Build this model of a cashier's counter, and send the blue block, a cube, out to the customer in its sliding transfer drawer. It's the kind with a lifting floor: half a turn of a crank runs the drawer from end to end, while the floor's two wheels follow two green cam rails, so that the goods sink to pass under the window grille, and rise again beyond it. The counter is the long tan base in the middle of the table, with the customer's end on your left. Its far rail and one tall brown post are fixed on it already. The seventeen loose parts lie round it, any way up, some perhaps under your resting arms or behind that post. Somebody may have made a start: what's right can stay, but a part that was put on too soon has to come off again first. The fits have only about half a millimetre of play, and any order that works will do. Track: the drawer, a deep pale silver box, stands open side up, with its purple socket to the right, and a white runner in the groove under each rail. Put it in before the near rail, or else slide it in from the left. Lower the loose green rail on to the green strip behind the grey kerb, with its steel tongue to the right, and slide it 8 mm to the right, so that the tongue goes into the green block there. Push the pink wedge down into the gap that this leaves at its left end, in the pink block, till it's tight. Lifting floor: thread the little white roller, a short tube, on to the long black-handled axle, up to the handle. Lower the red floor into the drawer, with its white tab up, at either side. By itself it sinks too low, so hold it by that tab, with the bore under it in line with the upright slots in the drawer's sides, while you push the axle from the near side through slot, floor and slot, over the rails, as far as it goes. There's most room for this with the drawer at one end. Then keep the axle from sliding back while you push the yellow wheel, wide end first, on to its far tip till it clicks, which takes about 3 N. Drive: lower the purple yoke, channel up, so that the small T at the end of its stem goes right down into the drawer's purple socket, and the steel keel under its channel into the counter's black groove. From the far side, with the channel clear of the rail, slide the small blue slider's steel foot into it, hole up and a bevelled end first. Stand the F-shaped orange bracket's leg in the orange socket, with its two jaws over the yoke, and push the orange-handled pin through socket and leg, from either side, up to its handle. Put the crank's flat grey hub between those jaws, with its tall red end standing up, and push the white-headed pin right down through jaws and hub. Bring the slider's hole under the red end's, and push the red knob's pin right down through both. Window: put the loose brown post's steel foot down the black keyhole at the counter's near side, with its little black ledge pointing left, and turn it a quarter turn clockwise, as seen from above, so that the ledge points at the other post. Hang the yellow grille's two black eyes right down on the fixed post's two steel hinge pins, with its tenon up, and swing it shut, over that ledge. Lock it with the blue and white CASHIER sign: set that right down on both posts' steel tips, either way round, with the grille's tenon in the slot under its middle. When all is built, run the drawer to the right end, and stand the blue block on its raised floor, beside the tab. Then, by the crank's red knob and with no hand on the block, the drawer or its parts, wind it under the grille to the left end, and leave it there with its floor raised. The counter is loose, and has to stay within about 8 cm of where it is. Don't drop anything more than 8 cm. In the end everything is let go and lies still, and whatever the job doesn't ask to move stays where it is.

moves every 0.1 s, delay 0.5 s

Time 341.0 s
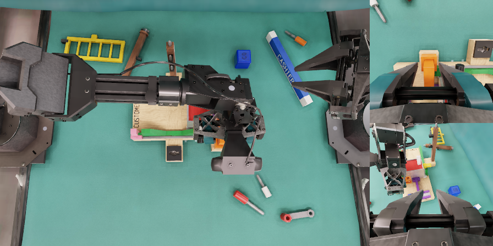C578 R555617302424561521524496597021 L525658268499597477400499499040

R534524544488516484500 L489450508501493496500
R535524543487515486500 L489441511502486494500
R536528541485515487500 L484436514503478490500
R536533539483515488500 L479436514503473487500
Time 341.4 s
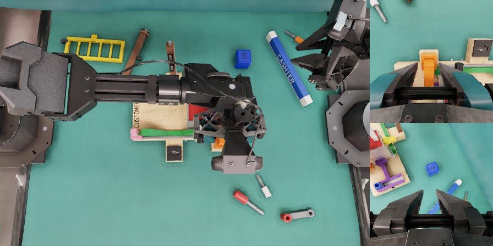C578 R563630320451581530542492590021 L525656269499597477400499499040

R533531530485512492500 L473441513501471485500
R531527521488510495500 L468446512500472484500
R519513512494506498500 L463454511498472483500
R507502507498503500500 L459460512497472483500
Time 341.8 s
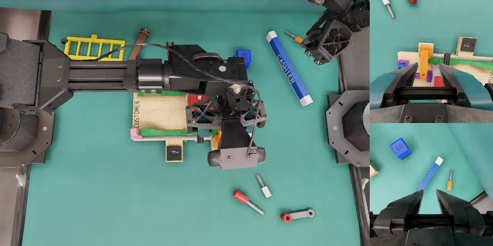C578 R579644338478595521560496580021 L521637272507598479401504484040

R499496503 L456466512495473483500
R498494503 L454473512493473483500
R498494503 L451481511491474482500
R498494503 L450486511491475481500
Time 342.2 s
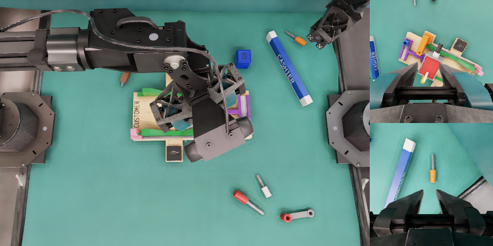C578 R590655345489599508570502572021 L512619276528595486413519454040

R499495502 L450495510489477481500
R499496502 L450501509488478481500
R499497502 L451509509486479481500
R499497501 L453514508486480480500
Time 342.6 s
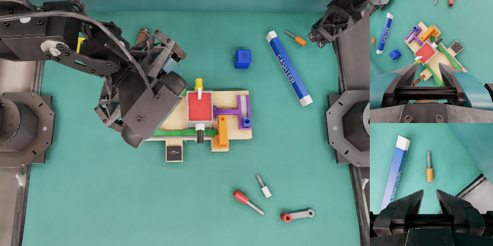C578 R591656346489599506571503570021 L497606280552585493440530426040

L455521507484482480500
L458526506484484480500
L469523505484487482500
L480518505485489484500
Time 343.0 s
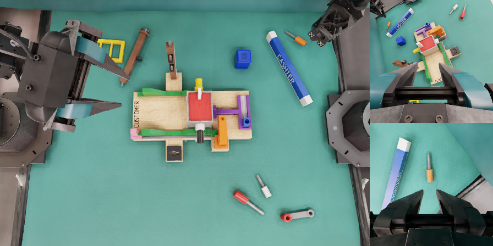C578 R590656346489599507570503571021 L477601284573569500473528408040

L492513504491494491500
L500509503497497498500
L504508502
L505507501
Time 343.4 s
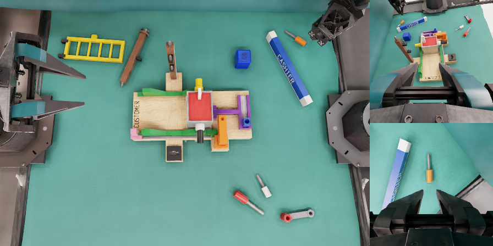C578 R590655347489599507570503571021 L460604286588547506501511401040

L505507500501501503500
L505507499501501503500
L505507499
L503504500
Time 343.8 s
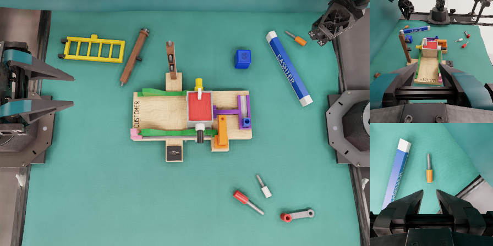C578 R590655347489599507570503571021 L455606288593535509510499401040

L502502499
L501500500
hold
hold
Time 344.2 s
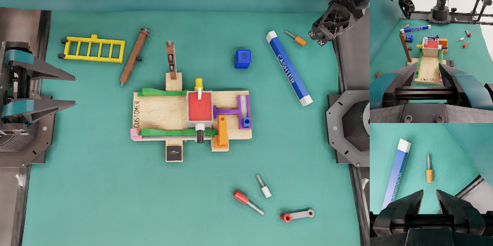C578 R590655347489599507570503571021 L456607288593536509510499401040

hold
hold
R501517496497498498500
R501534492494497497500
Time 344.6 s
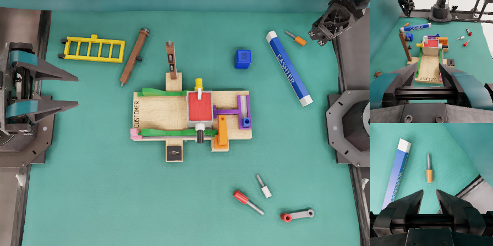C578 R590655347489599507570503571021 L456608288592537509510500400040

R499536495496496498500
R497530497499496500500
R497523497
R498521495
R498516495499499500500
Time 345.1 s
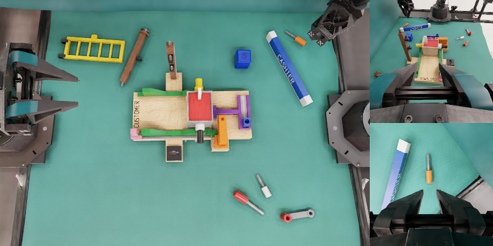C578 R590657347489599507570503571021 L456608288592537509510500400040

R498514496
R498511496499499500500
R499509495
R499507494
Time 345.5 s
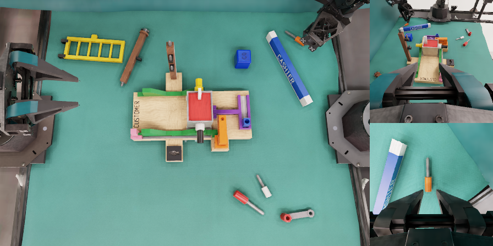C578 R589665349488599507568503573021 L456608288592537509510500400040

R500506493
R500506492
R500505493
R500505493
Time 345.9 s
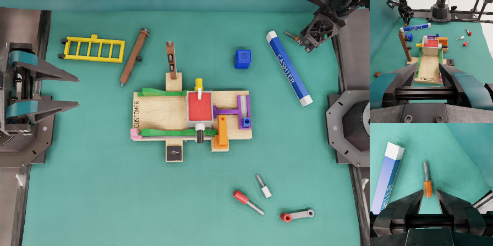C578 R588668350487599508569503573021 L456608288592537509510500400040

R501505493
R501503496
R501502497
R501501498
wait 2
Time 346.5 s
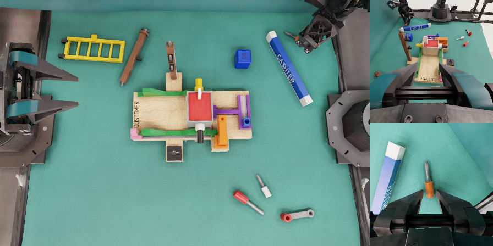C578 R588669349488599507568503573021 L456608288592537509510500400040

hold
R500500500501500500479
R500500500501500500479
R500500500500500500488
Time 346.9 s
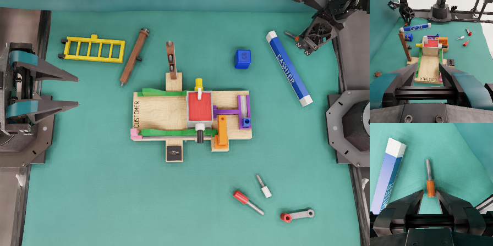C578 R588669348488599507568503574021 L456608288592537509510500400040

R500500500500500500488
R500500500500500500488
hold
hold
hold
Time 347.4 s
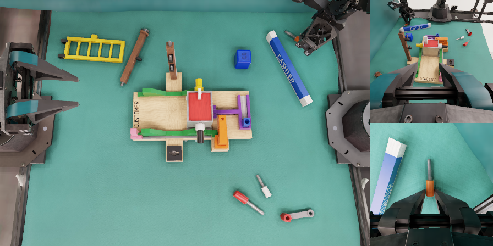C578 R588670348488599507568503574013 L456608288592537509510500400040

hold
R496481494502499501490
R493463488504497502490
R485460477504494502490
R479467467503491502490
R477476461501489501490
R478480460501489501490
R476481455502486501490
R472479450502484502490
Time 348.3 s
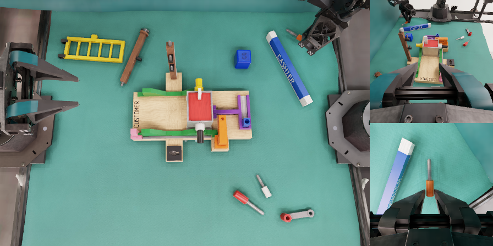C578 R586662345487599509566502576013 L456608288592537509510500400040

R468483444501481501490
R467488442500481500490
R466496440499480498490
R465500440499480498490
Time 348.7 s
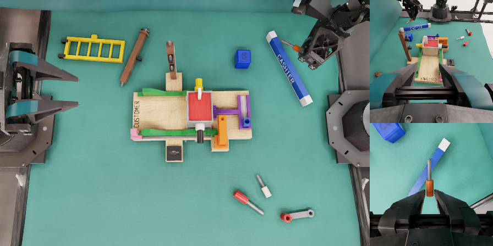C578 R578654331484598508555502584013 L456608288592537509510500400040

R465504441500481500490
R465508442501482501490
R469509451501485503490
R471507459501488505490
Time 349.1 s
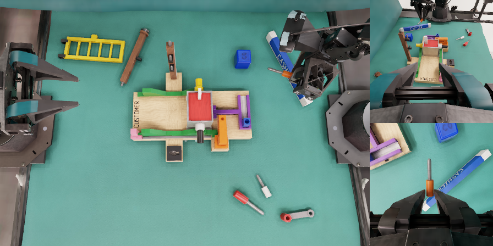C578 R567649310482598505535502594013 L456608288592537509510500400040

R477506474500493505490
R483506483500496504490
R486506490500498503490
R487506491500498503490
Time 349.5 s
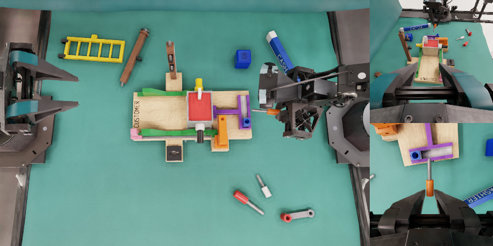C578 R557652288484599500512502599013 L456608288592537509510500400040

R488507492
R490508493
R492509495500499501490
R493510496
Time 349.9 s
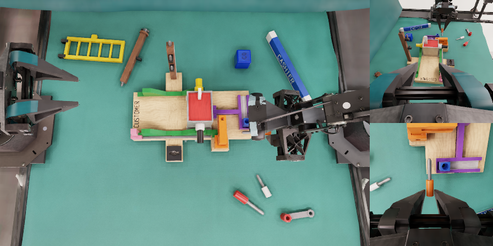C578 R552656278482598498502502600013 L456608288592537509510500400040

R491507496500499503490
R489504496499499504490
R492502497499500503490
R496501499
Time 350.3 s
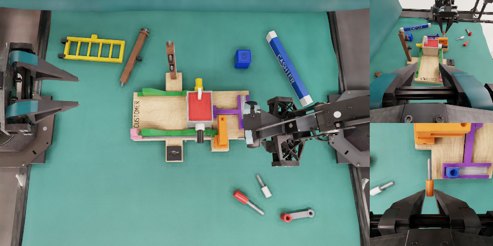C578 R550659275481598498500502600013 L456608288592537509510500400040

R497500500
R498500500
R498500500
R498500500
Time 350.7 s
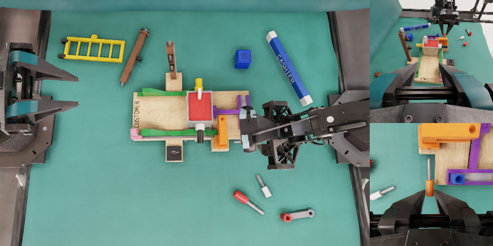C578 R547661274478598497498502600013 L456608288592537509510500400040

R498500500
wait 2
R498499500
hold
R494498500
R489498501500502500490
R489497501500502499490
R493497501500502498490
R495498502
R494498502
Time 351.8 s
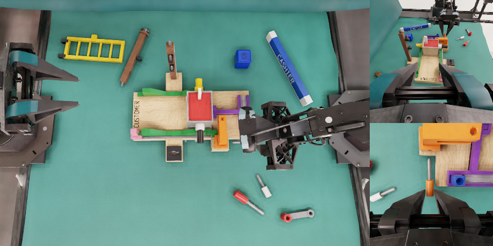C578 R547662273478597497498503600013 L456608288592537509510500400040

R492498502
R493498502
R494498502
R493498501
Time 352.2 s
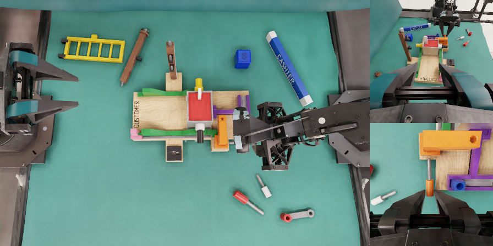C578 R544662273480598497499502600013 L456608288592537509510500400040

R493498501
R492496502
R492496501
R493496502
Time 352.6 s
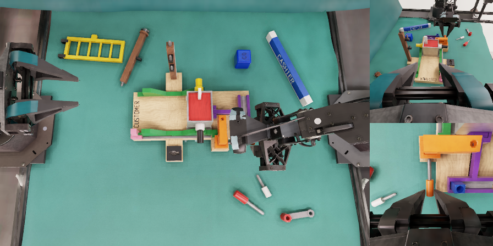C578 R543662273481598498500502600013 L456608288592537509510500400040

R493496501
R492495501
R492495502
R493496501
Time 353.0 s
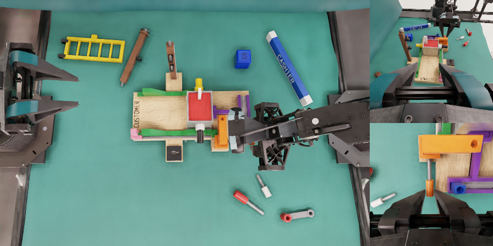C578 R543662273482598498500502600013 L456608288592537509510500400040

R495497501
R497498501
R498498501
R498498501
R498498500
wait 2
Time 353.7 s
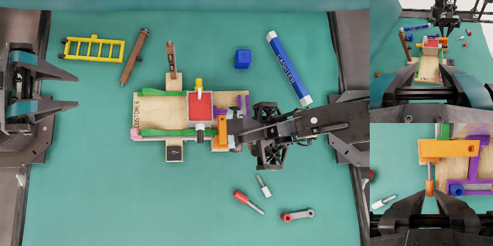C578 R542662273481598498500502600013 L456608288592537509510500400040

R495499500
R490499500
R489499500
R492501500
R490501500
R489500500
R489499500
R489499500
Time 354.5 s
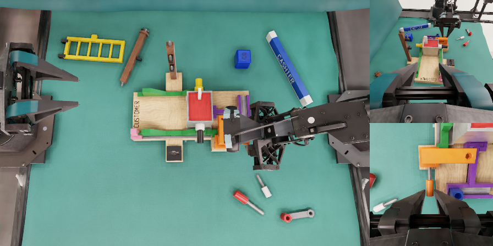C578 R540661273480598498501503600013 L456608288592537509510500400040

R488499500
R489499500
R491499500
R494498501
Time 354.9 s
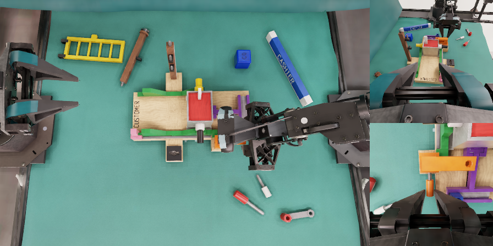C578 R537661273481598498501502600013 L456608288592537509510500400040

R496498501
R498499500
R498499500
R498499500
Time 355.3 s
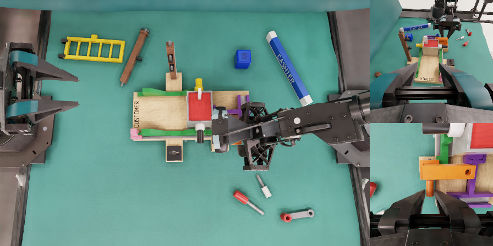C578 R535662273481598498501502600013 L456608288592537509510500400040

R498499500
hold
R498499500
R498498500
R498499500
R498499500
hold
R498499500
R498499500
R499499500500500501518
R500500500500500500518
R499496500500500501514
R503495500500499501500
R507491498
R509487498
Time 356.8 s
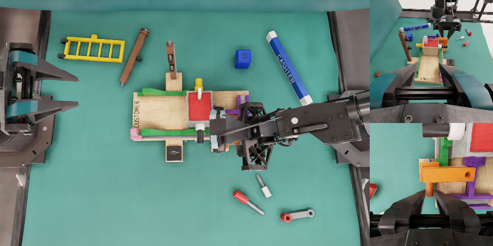C578 R534662273480598498500502600014 L456608288592537509510500400040

R511487497
R512488498500499497500
R515491493502491495500
R518495489504482494500
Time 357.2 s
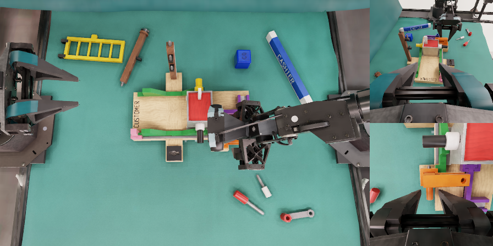C578 R531659273476597497500503600030 L456608288592537509510500400040

R518499483506475494500
R517501479506471494500
R517502477506468495500
R516503478506468495500
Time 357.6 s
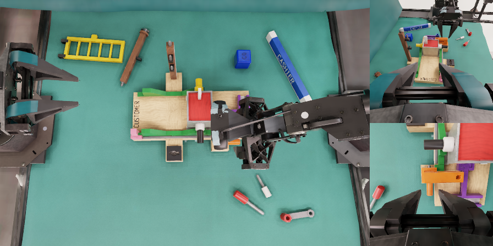C578 R531653273475597497499503600030 L456608288592537509510500400040

R516503479506469495500
R517504478506469495500
R517505479506468495500
R517505480506468495500
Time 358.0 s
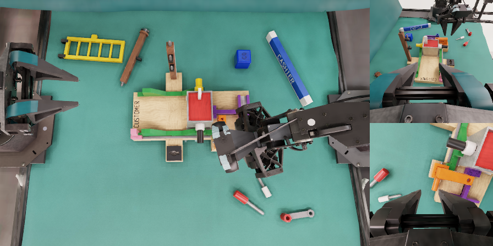C578 R534652268480598497469496595030 L456608288592538509510500400040

R518506480506469495500
R518507481506469495500
R518507481506468495500
R518507481506468495500
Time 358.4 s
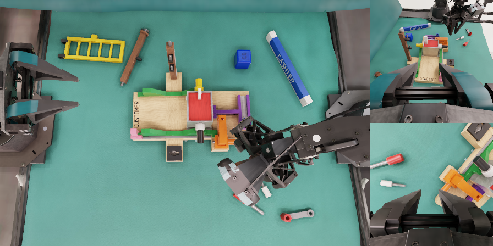C578 R536651261483598497435491576030 L456608288592538509510500400040

R519508481506468495500
R520508481506469495500
R521508483506469495500
R521508483506468495500
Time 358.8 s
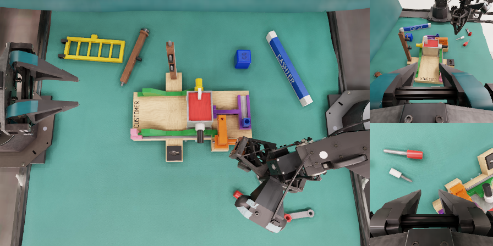C578 R539650253485599498409487540030 L456608288592538509510500400040

R520508483505468495500
R521508484505468495500
R523508484505469494500
R523508484506469494500
